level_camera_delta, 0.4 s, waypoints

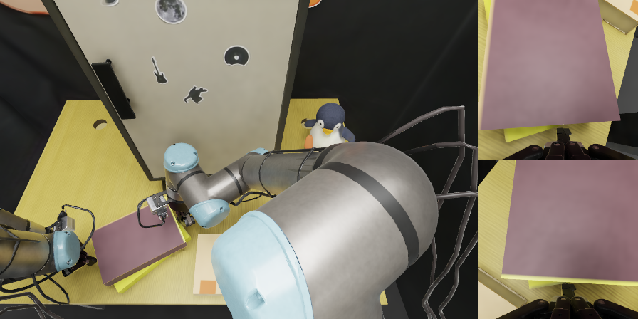R -186 829 309, -16 98 -10, -52 0 86, 0. L -433 828 182, 39 92 -8, 41 -25 -88, 0. Camera 902, -1 85 53, 100 1 0

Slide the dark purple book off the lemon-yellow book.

R495500498500500500499 L505501503500500500499
